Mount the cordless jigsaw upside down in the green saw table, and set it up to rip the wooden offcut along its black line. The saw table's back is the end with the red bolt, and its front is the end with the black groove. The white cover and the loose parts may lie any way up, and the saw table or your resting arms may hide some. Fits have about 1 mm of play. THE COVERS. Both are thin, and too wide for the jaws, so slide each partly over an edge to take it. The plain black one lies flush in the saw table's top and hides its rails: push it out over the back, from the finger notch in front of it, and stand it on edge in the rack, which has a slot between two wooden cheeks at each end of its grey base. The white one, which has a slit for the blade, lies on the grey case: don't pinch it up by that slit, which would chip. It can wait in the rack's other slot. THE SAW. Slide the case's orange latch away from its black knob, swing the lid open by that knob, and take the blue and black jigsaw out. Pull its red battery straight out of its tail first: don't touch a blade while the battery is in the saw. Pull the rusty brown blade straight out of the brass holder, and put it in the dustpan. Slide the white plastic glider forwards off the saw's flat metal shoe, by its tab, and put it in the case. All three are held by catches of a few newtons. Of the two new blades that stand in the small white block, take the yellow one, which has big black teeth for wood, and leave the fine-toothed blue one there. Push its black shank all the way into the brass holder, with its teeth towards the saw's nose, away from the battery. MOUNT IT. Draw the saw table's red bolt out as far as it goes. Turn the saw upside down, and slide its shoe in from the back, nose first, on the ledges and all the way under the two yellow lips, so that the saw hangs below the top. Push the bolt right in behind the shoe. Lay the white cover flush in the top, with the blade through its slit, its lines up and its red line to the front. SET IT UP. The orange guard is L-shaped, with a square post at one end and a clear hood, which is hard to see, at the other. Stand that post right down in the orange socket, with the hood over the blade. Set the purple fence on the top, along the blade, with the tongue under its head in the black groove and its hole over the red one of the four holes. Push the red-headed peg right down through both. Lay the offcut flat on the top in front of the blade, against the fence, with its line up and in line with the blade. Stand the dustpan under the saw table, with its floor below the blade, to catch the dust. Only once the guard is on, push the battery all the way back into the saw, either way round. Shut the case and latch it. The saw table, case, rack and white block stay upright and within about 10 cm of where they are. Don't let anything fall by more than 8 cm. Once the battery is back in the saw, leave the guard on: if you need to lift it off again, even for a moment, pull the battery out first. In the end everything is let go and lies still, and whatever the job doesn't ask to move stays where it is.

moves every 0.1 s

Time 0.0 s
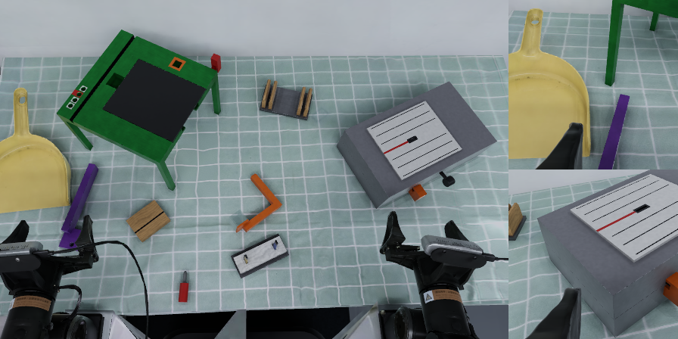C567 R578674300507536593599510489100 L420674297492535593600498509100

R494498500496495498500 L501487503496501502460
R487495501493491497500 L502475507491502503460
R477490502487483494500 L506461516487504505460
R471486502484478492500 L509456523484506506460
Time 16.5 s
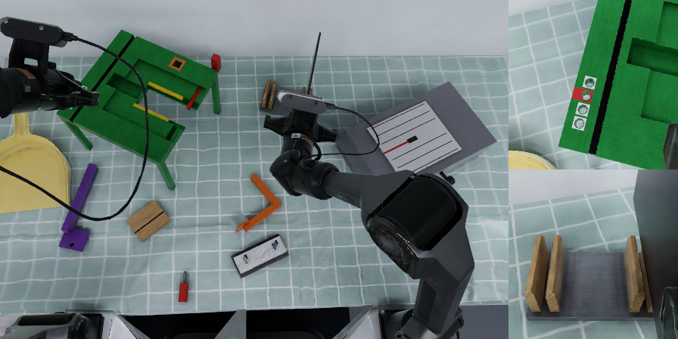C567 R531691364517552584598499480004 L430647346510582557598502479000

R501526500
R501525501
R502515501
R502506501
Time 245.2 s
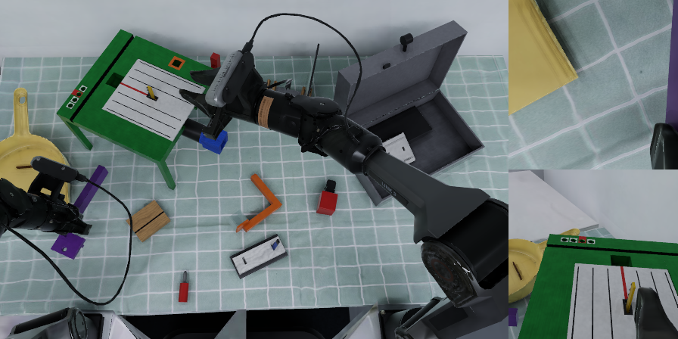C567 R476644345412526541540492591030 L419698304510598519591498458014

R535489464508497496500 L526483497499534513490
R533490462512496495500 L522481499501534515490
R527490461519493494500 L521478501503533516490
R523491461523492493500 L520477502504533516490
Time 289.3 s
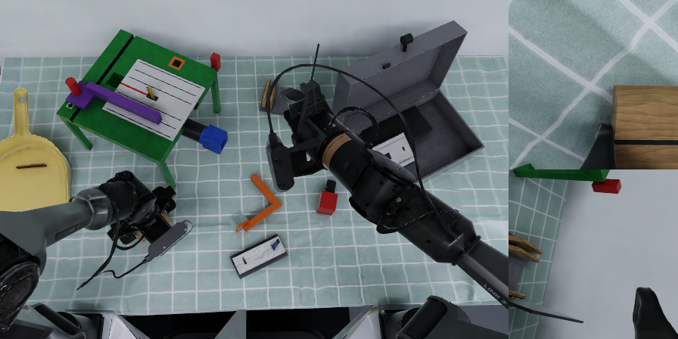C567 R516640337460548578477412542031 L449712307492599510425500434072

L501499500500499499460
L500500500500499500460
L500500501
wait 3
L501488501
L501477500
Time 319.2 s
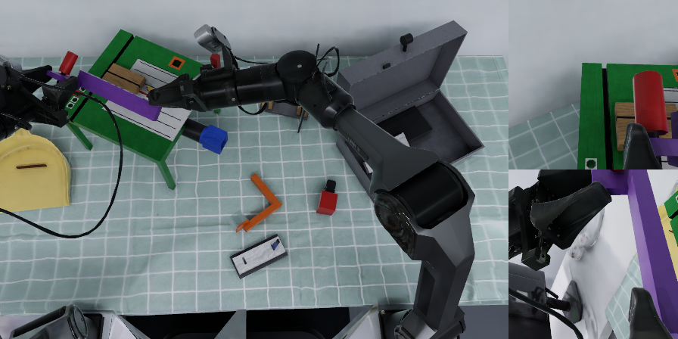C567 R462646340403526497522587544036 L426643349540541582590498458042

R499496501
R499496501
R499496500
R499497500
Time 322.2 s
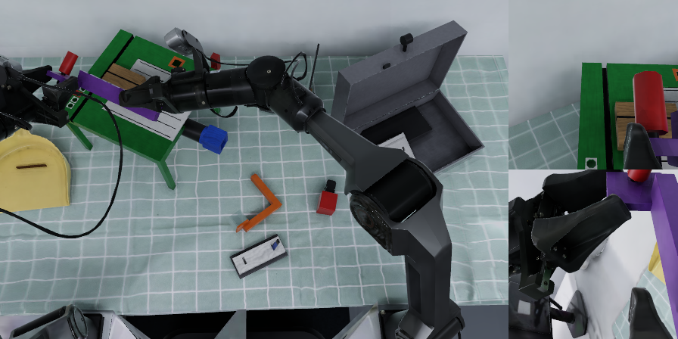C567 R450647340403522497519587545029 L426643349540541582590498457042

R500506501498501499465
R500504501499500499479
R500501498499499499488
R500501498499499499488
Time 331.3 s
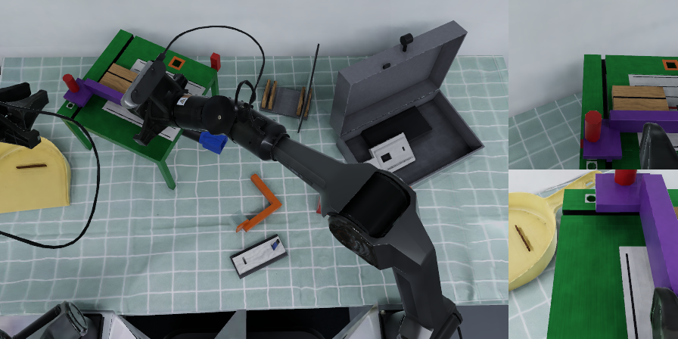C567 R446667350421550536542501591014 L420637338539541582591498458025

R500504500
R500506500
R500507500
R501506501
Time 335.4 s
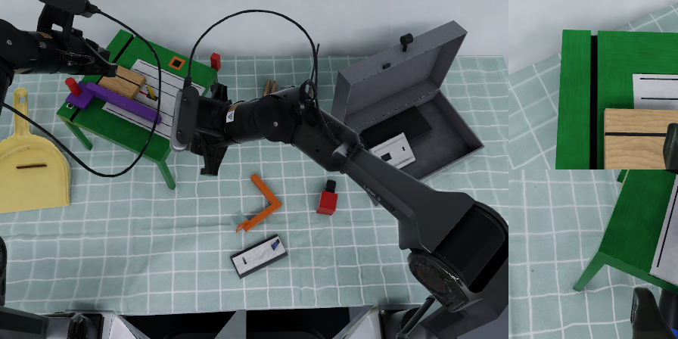C567 R475659329437575519505480598034 L439651366528579555590498457000

R538543487503486478500 L520522533486499508500
R535547489502485479500 L517524528488499507500
R535546488501484480500 L511526521493499504500
R535546487500484480500 L508526516496500503500
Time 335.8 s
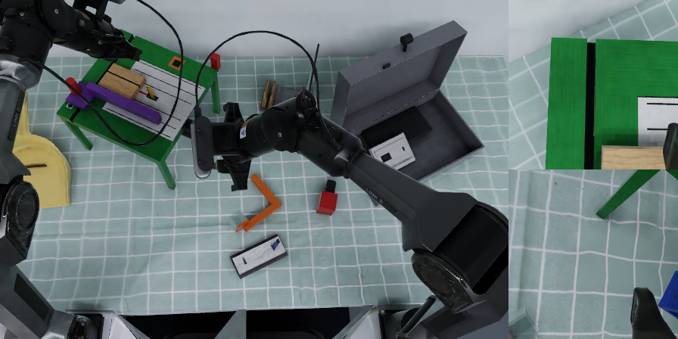C567 R486672326452587513485477596034 L444659374522587544591498458000

R536547486499483480500 L506525512
R537548485498482480500 L505524512
R540546483496482481500 L504516510
R541544482495482481500 L503511508
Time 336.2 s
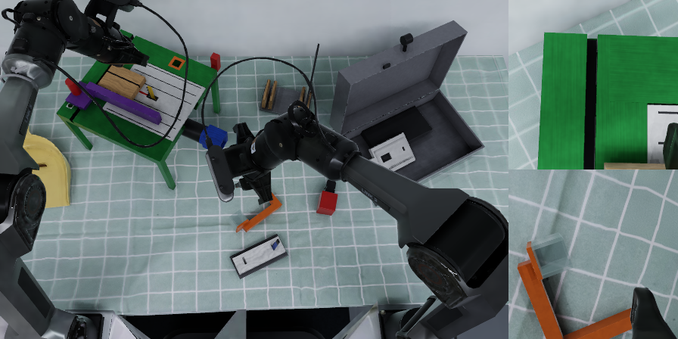C567 R497685321468595505463482591034 L445665375521588543591498459000

R543542480494481481500 L502506506
R544540479494480481500 L502503505
R542535479493481483500 L502503505
R539530480493483485500 L502503505
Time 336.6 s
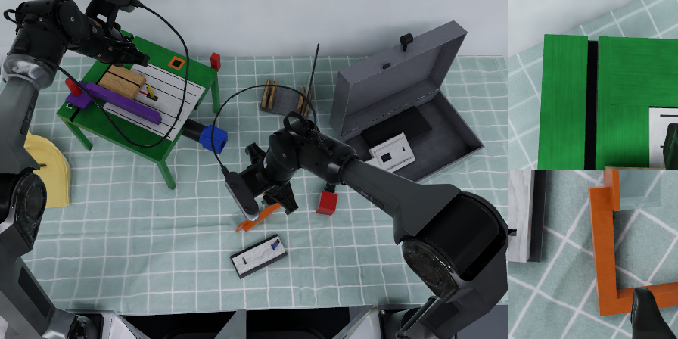C567 R509696316485599497443494582034 L445666376521588543591498459000

R527520485495489490500 L502503504
R516512490496494494500 L501502503
R508507494497498497500
R506505495497499498500
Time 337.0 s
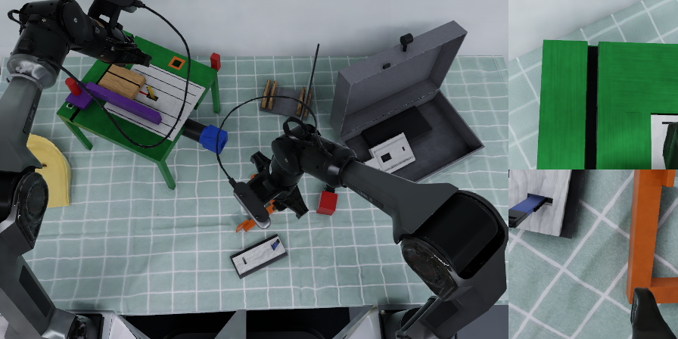C567 R513699315490599495438498578034 L446666377521587544591499459000

R506506495497499498500
R506505495497499498500
R505505496497500498500
R503503497
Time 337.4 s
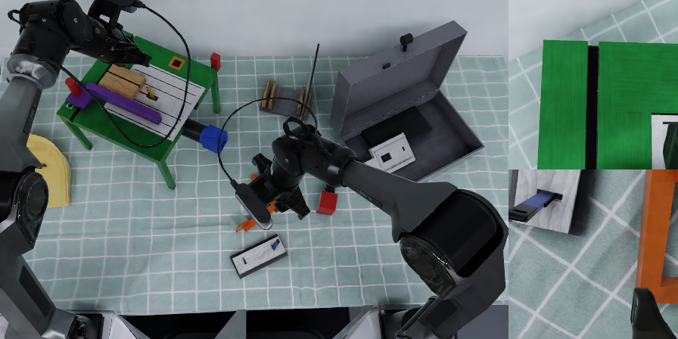C567 R514700314492599493437500578034 L446666377521587544591499458000

R501502498
hold
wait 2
L500505500
L499510499
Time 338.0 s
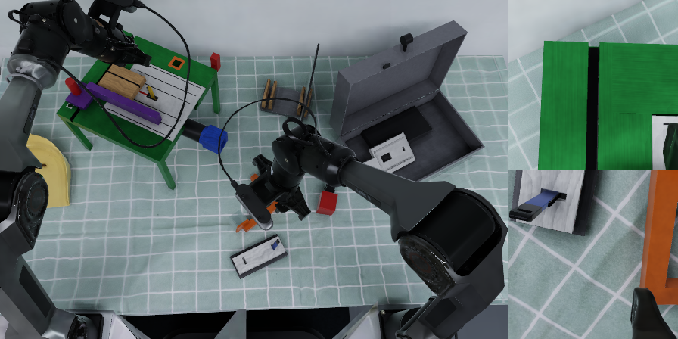C567 R515700313493599493437501578034 L446667377521587544591499458000

L499515499
L499517498
L499511498
L500506499
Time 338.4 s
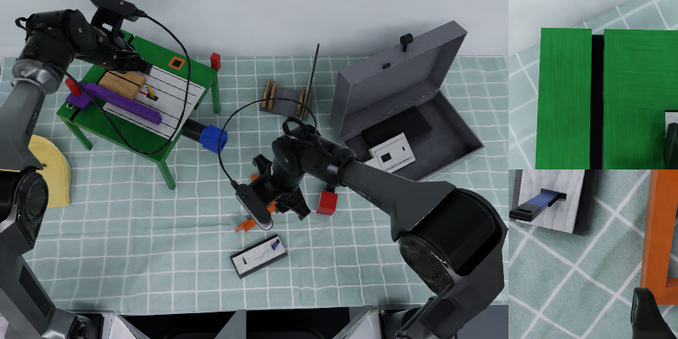C567 R515700313493599493437501578034 L445671377520588544591500458000

L500502497
L498501495
L497501493
L497498493
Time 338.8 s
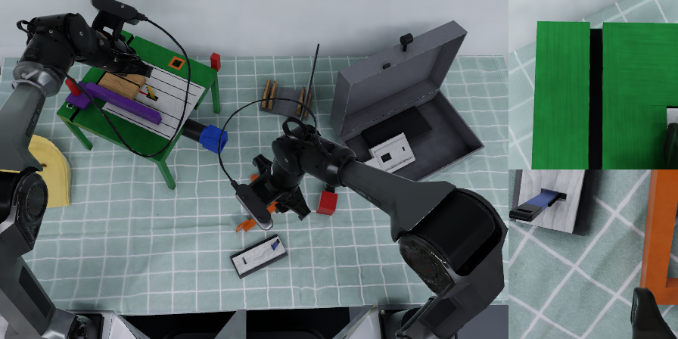C567 R515700313493599493437501578034 L445673376520588544590500457000

L497497491
L497497491
L497498492
L497498494
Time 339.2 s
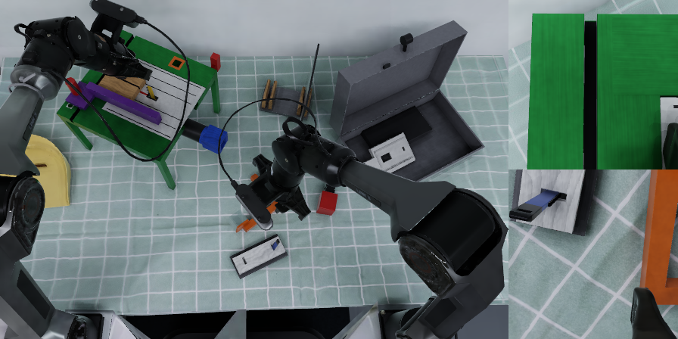C567 R515700313493599493437501578034 L445672374521587544590501457000

L497498496
L497498496
L500495499
L502492503
L503484503
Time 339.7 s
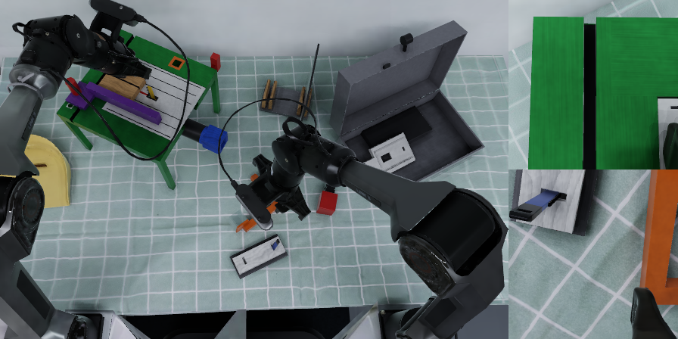C567 R515700313493599493437501578034 L445670375521587544590500457000

L503478503
L501477501
L499478500
L499487499
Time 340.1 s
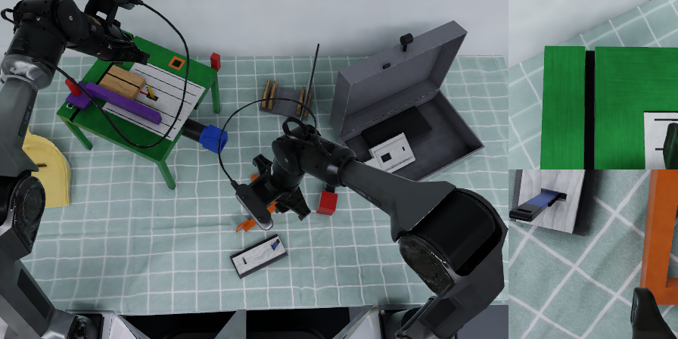C567 R515700313493599493437501578034 L446662376522586545590500457000

L499495498
L498501499
L498502499
L498502500
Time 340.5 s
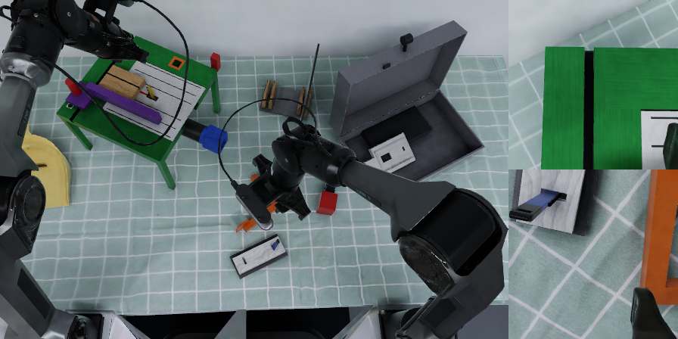C567 R515700313493599493437501578034 L446661376522587545590499457000

L499502500
hold
hold
hold
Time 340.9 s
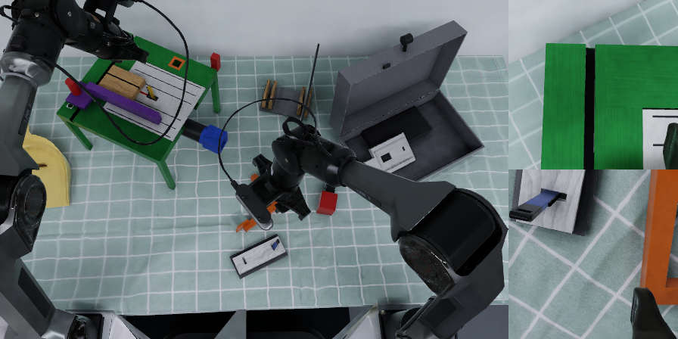C567 R515700313493599493437501578034 L446662376521587544591499458000

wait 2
L499506499
L499512499
L499518499
L499519500
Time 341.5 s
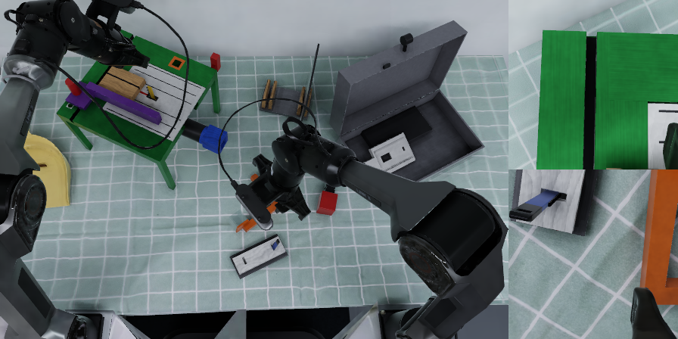C567 R515700313493599493437501578034 L445666375521588542591499458000

L499518501
L500517501
L501510501
L501505501
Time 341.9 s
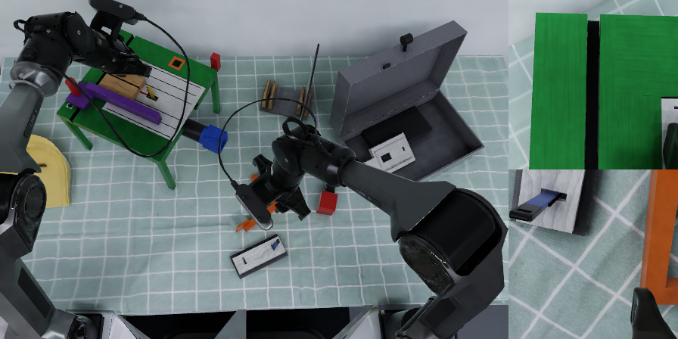C567 R515700313493599493437501578034 L445672375520588542591499458000

L500500499
L499499497
L498498495
L497498493
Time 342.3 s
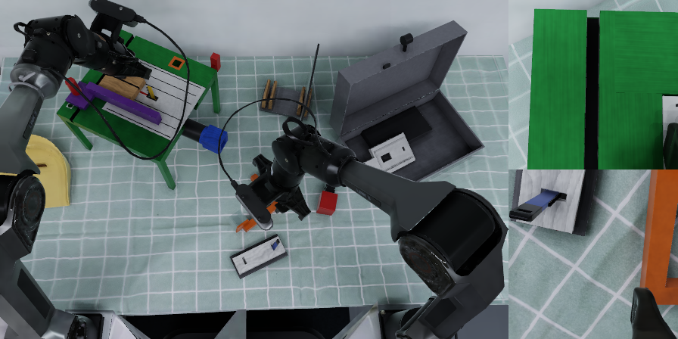C567 R515700313493599493437501578034 L445672374521588543591499458000

L497498494
L498498496
L498499497
L498499497
L501495500
L504492503
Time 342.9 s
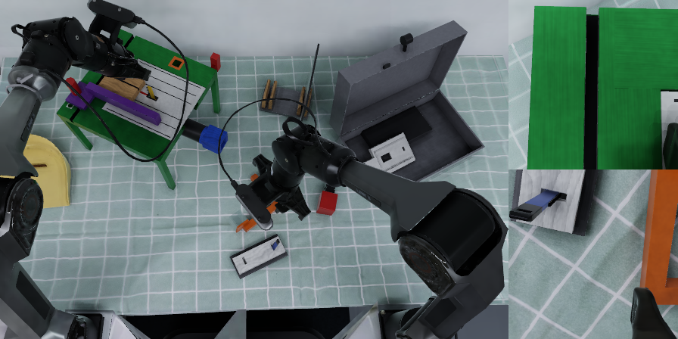C567 R515700313493599493437501578034 L445672374521588544591499458000

L504484504
L504478505
L503477504
L502477503
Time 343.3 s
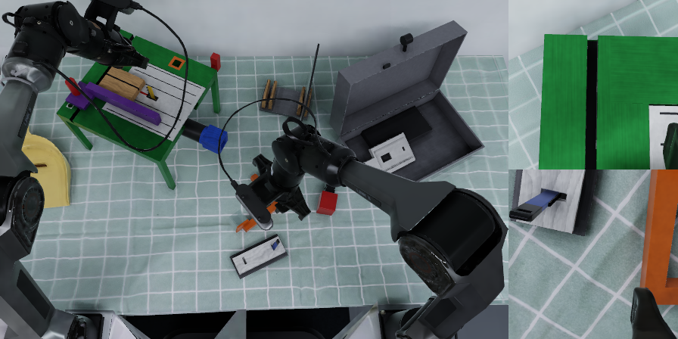C567 R515700313493599493437501578034 L445664376522587544591499458000

L501486501
L501494500
hold
hold
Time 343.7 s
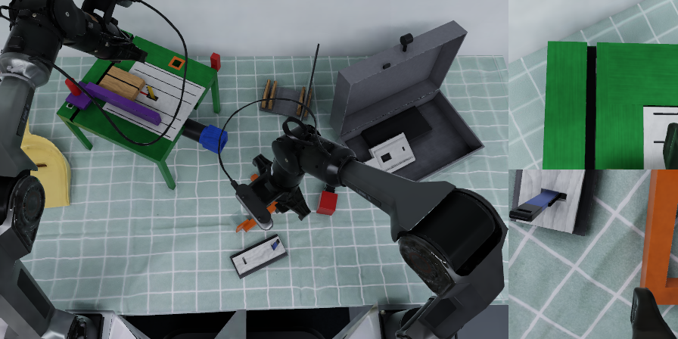C567 R515700313493599493437501578034 L445662375521587544591499458000

hold
hold
hold
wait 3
R499508498
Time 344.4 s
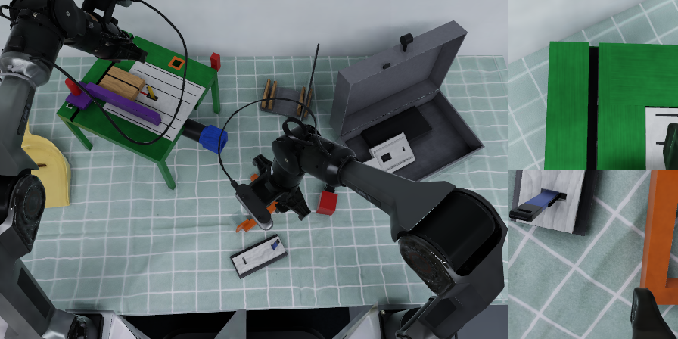C567 R515700313493599492437501578034 L445662376521587544591499458000

R498517496
R497524497
R495526499
R494522500
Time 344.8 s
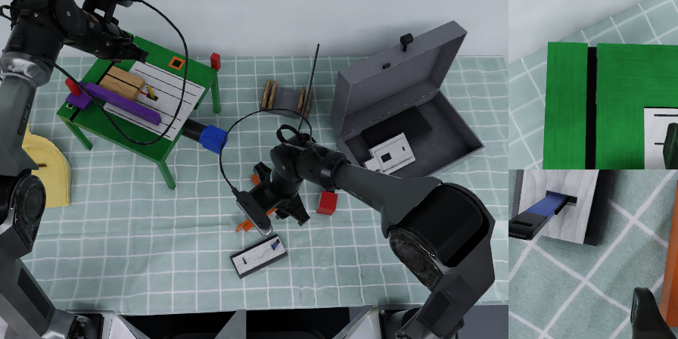C567 R515708312495599491437504578034 L445662376521587544591499458000

R494519500
R495511500
R495505500
R496501501
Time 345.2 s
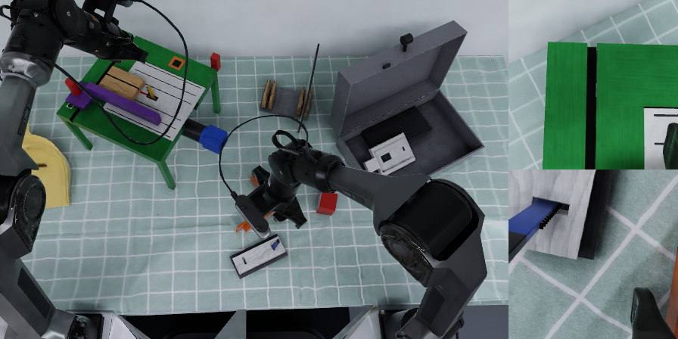C567 R515711312494600492437503578034 L445662376521587544591499458000

R496501501
R496500501500500502467
R497500500500500502467
R498500500500500502481
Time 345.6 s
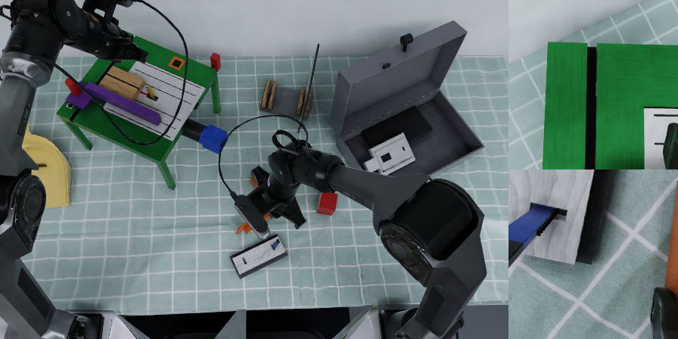C567 R514711312493599492437502578014 L445662376521587544591499458000

R499500501500500501488
R499500500500500500488
R499500500500500500488
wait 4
R500489501 L499487500
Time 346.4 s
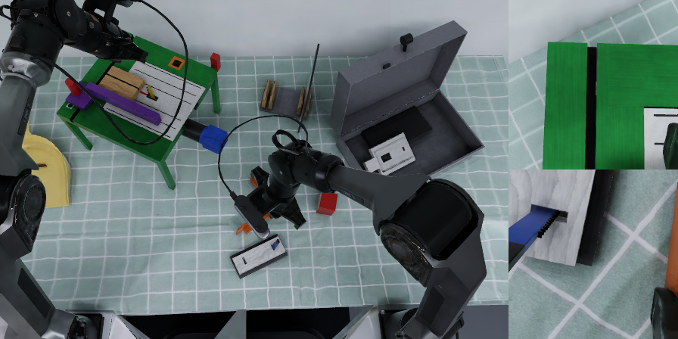C567 R514711312493599491437502578014 L445662376521587544591499458000

R500477501 L498474500
R497465500501504502490 L505460495504506501530
R495455499501507503490 L512453489507512503530
R490452493500519507490 L522453481515523506521
